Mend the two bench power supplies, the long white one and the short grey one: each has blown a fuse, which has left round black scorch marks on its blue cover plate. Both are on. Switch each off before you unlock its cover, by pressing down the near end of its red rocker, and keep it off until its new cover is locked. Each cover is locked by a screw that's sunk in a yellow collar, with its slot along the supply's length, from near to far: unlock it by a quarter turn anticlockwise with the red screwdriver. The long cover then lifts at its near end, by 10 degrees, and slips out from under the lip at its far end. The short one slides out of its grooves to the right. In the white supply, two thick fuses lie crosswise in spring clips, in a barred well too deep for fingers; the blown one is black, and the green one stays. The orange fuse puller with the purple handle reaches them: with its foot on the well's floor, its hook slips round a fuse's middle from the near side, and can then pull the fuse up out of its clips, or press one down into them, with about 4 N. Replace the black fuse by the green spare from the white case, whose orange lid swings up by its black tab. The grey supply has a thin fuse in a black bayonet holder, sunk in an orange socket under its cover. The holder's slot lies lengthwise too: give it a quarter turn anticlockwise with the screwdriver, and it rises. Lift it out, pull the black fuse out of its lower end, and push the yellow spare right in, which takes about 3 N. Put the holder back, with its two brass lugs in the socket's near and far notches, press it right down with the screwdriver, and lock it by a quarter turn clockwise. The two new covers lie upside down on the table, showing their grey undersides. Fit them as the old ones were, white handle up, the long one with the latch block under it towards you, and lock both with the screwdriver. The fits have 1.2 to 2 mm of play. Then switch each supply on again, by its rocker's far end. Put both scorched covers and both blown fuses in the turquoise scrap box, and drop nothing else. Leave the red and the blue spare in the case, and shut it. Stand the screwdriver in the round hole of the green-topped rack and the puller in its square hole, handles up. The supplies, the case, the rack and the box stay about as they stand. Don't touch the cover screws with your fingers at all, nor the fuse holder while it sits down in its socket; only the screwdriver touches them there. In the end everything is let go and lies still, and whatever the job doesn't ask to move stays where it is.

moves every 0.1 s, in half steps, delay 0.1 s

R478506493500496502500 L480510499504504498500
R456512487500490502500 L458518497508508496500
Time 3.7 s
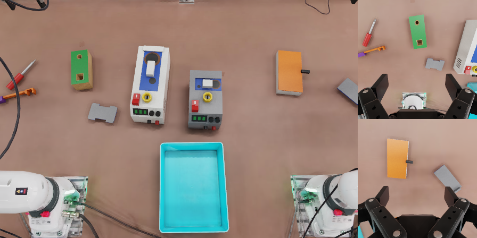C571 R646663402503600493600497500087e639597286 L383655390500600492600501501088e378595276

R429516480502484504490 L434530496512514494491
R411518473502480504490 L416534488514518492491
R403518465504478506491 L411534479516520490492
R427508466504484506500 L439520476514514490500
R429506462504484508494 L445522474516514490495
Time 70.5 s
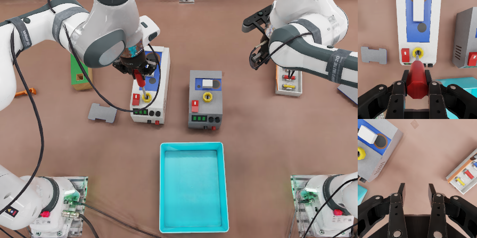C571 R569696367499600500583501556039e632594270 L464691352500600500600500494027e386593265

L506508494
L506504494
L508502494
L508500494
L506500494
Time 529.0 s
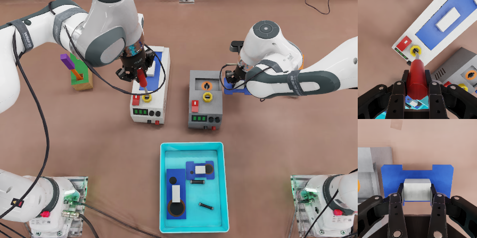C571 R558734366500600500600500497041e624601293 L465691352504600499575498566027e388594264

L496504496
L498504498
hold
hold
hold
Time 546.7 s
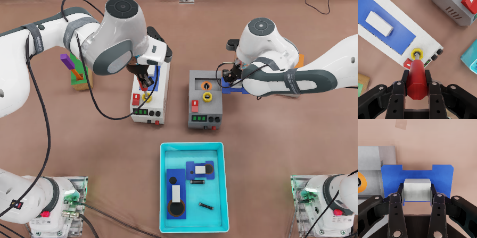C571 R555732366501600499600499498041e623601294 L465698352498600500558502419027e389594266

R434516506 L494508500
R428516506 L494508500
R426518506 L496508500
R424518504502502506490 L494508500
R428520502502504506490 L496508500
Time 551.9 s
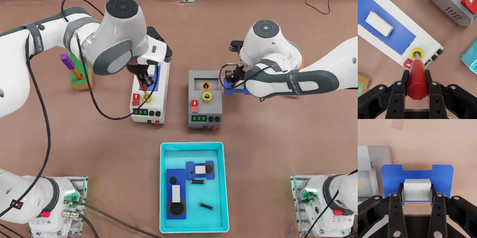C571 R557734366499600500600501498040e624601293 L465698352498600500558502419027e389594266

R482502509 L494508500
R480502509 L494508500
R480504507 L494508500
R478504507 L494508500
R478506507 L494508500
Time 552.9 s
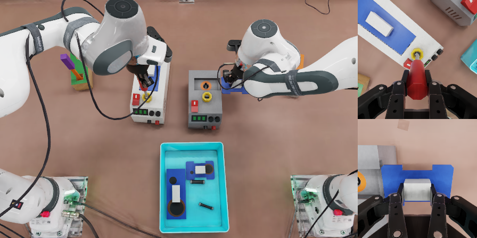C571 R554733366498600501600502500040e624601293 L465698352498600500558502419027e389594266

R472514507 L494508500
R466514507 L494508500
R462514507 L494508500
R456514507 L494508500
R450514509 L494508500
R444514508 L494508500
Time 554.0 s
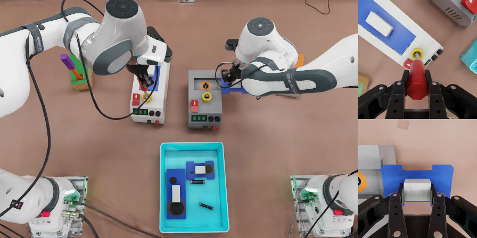C571 R554732366501600500600499500040e623602294 L465698352498600500558502419027e389594266

R426518506 L494508500
R428518506 L494508500
R430520504 L494508500
R432522504 L494508500
R432522504 L494508500
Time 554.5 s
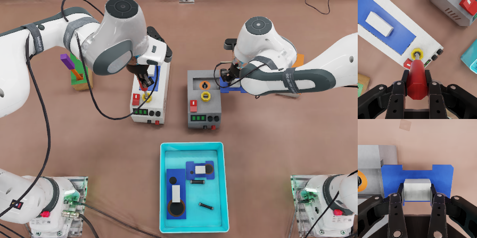C571 R553732366501600500600499500040e623602294 L465698352498600500558502418027e389594266

R432522504 L494508500
R432522504 L494508500
R432522504 L494508500
R436522504 L494508500
R440520504 L494508500
R446522504 L494508500
R454522505 L494508500
R460522505 L494508500
R466520505 L494508500
R470518505 L494508500
R474516505 L494508500
R480516505 L494508500
R488516506 L494508500
R494516506 L494508500
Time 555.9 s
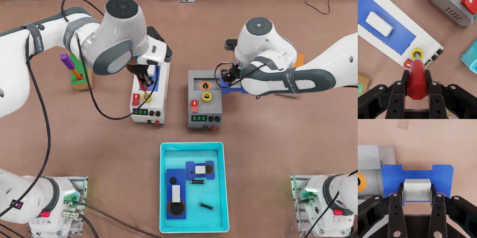C571 R554733366501600499600499499040e623602294 L465698352498600500558502418027e389594267

R500514504 L494508500
R502512504 L494508500
R508510504 L494508500
R516508504 L494508500
R516508502 L494508500
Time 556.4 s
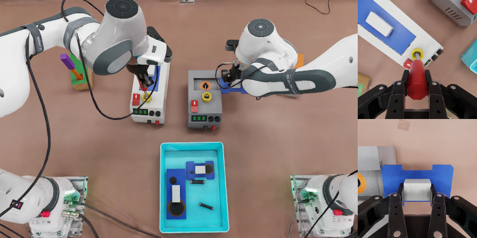C571 R554734367499600500600501499040e623602295 L465698352498600500558502418027e389594267

R518506503 L494508500
R516506500 L494508500
R514504500 L494508500
R510502500 L494508500
R508500500 L494508500
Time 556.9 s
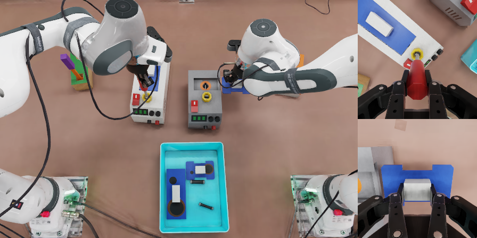C571 R556735367499600500600501499040e623602295 L465698352498600500558502418027e389594267

R508500500 L494508500
R508500500 L494508500
R506500500 L494508500
R504498500 L494508500
L494508500
L494508500
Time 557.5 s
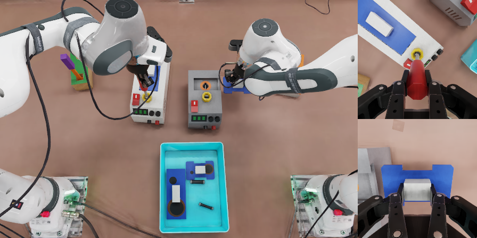C571 R557735367499600500600501498040e624602294 L465698352498600500558502418027e389594267

R498500496 L494508500
R496500498 L494508500
R498500498 L494508500
L494508500
L494508500
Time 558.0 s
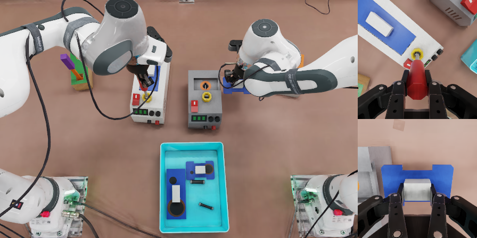C571 R557734367499600500600501499040e623602294 L465698352498600500558502418027e389594267

L494508500
R498500502 L494508500
R496500504500498500490 L494508500
R496500504 L494508500
R496500504 L494508500
R494500504 L494508500
R494500504 L494508500
R492500506 L494508500
R490500506 L494508500
R488502506 L494508500
R486502506 L494508500
R484502506 L494508500
R484504506 L494508500
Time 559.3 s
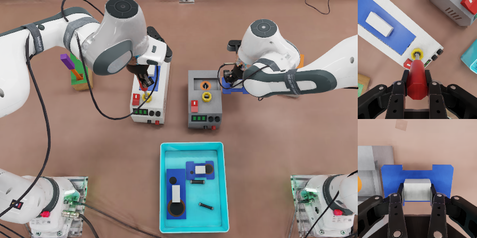C571 R555734366499600500600501500040e623602294 L465698352498600500558502418027e389594267

R484504506 L494508500
R486506508 L494508500
R486508508 L494508500
R484508508 L494508500
R484510508 L494508500
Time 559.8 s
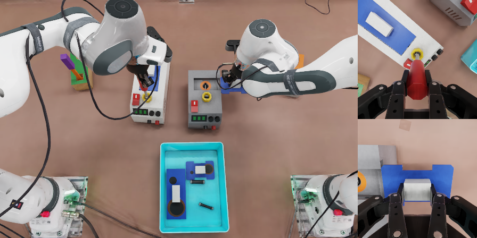C571 R554733366499600501600501501040e623602294 L465698352498600500558502418027e389594267

R480510507 L494508500
R476510507 L494508500
R472510507 L494508500
R468510507 L494508500
R462508507 L494508498
R456508509 L494508500
R452508511 L494508498
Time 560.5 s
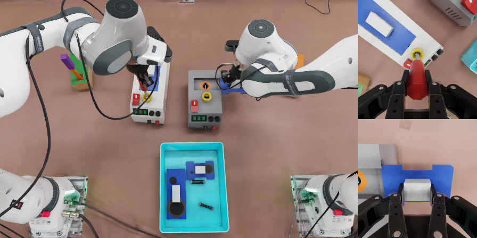C571 R553734366499600500600501501040e622602294 L465698352498600500558502418027e389594267

R450506513 L494508498
R444506512 L494508500
R438506512 L494508498
R434506512 L494508498
R432506510502504504490 L494508498
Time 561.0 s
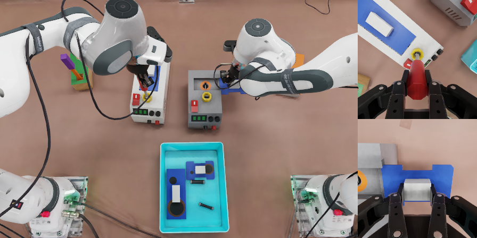C571 R553734366501600499600499502040e622602295 L465698352498600500558502418027e389594267

R432508508502504504490 L494508498
R436508504 L494508498
R438508502 L494508498
R440508500 L494508498
R454508503 L494508498
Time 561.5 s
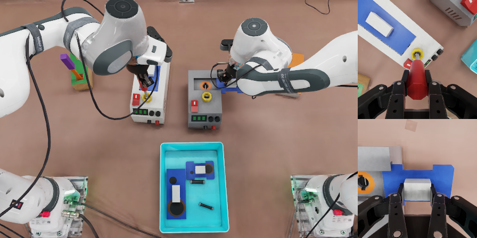C571 R549733367500600500600500501040e621603296 L465698352498600500558502418027e389594267

R464508503 L494508498
R470508503 L494508498
R476508503 L494508498
R486508504 L494508498
R496508504 L494508498
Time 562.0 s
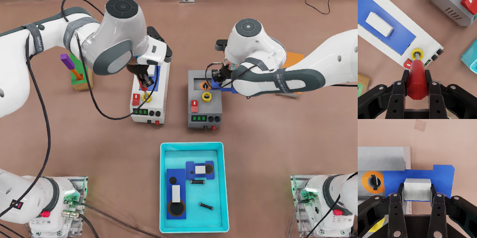C571 R543734367498600500600502500040e619604298 L465698352498600500558502418027e389594267

R508508504 L494508498
R514506504 L494508498
R516506502 L494508498
R514506502 L494508498
R514506502 L494508498
R514506502500502498514 L494508498
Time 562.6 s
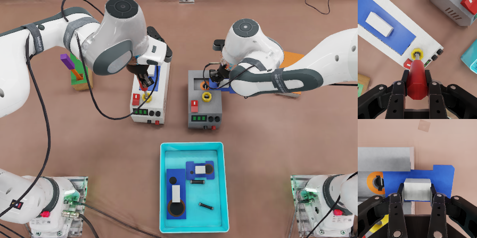C571 R542734367498600501600502500040e619605299 L465698352498600500558502418027e389594267

R514506502498500498514 L494508498
R514506500498500498514 L494508498
R512504500498500498508 L494508498
R506498500 L494508498
R500494498 L494508498
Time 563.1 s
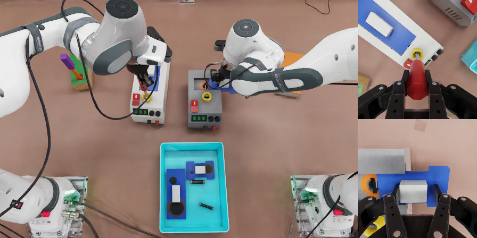C571 R544736367499600500600501499054e619605300 L465698352498600500558502418027e389594267

R498492498 L494508498
R498492498 L494508498
R498492498 L494508498
R498492498 L494508498
R498492498 L494508498
R492492498 L494508498
R486494498 L494508498
R474494497 L494508498
R462496497 L494508498
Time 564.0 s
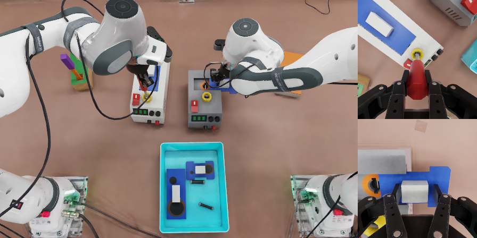C571 R543734368499600500600501500054e619606300 L465698352498600500558502418027e389594267

R454500499 L494508498
R448504500 L494508498
R446510504 L494508498
R444514506 L494508498
R444518508 L494508498
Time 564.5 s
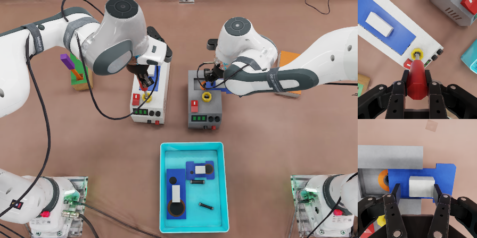C571 R536732367499600500600501502054e616606300 L465698352498600500558502418027e389594267

R444518510 L494508498
R448518510 L494508498
R452518511 L494508498
R462518511500502498500 L494508498
R470518509 L494508498
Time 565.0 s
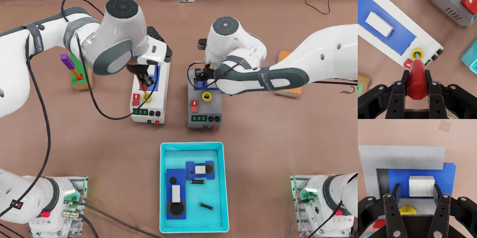C571 R529732367499600500600501502054e613609303 L465698352498600500558502418027e389594267

R474518509 L494508498
R476518507 L494508498
R476518507 L494508498
R474518507 L494508498
R474518507 L494508498
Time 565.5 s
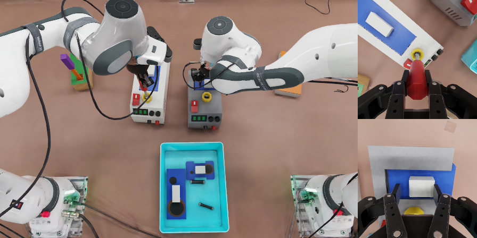C571 R525732367499600500600501503054e612611304 L465698352498600500558502418027e389594267

R476518507 L494508498
R480518507 L494508498
R484518508 L494508498
R488518508 L494508498
R490518506 L494508498
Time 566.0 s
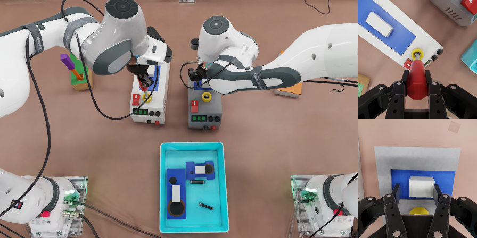C571 R523732367499600500600501503054e611612305 L465698352498600500558502418027e389594267

R490518506 L494508498
R490518506 L494508498
R490516506 L494508498
R492512504 L494508498
R494506504 L494508498
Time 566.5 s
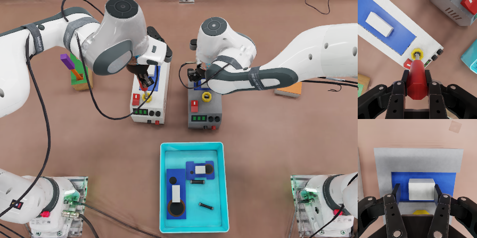C571 R523734367500600500600500501054e610613306 L465698352498600500558502418027e389594267

R494500502 L494508498
R494498500 L494508498
R494498500 L494508498
R494498500 L494508498
R500494500 L494504498
R504490500 L494498498498500500490
R510470500 L494490498498496500490
R516450500 L494482498498494500490
R532426499 L494474498498490498490
R548406495 L494466498498488498490
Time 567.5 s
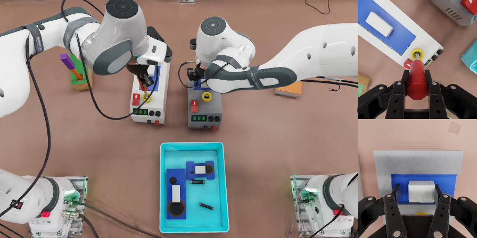C571 R522732369500600501600500500054e610612305 L465698352498600500558502419027e389594267

R556410490 L494464498498488498490
R581424482 L494452498498490498490
R601442475492498500500 L494440496498492498490
R619454469492498500500 L494430492498492498490
R605468467492498500500 L494432492498494498490
